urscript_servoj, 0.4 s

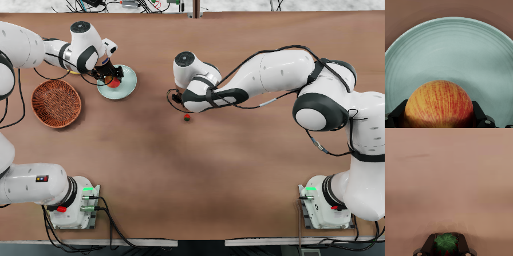R joints 40 47 17 -87 -16 133 63, 412 50 18, 0 0 -100, 1 -100 0, 28. L joints 4 22 -15 -128 12 149 -27, 533 418 39, 0 0 -100, 11 -99 0, 71. Camera -81 16 1024, 35 1 -94, 0 -100 -1
servoj([0.7005, 0.8194, 0.2912, -1.5249, -0.2767, 2.3219, 1.0995]) # right
rq_move(175) # right
servoj([0.0728, 0.3905, -0.2641, -2.2298, 0.2041, 2.5976, -0.4759]) # left
rq_move(52) # left

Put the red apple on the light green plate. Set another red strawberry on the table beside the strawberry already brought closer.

servoj([0.6993, 0.8105, 0.2909, -1.5320, -0.2754, 2.3201, 1.0986]) # right
rq_move(83) # right
rq_move(1) # left
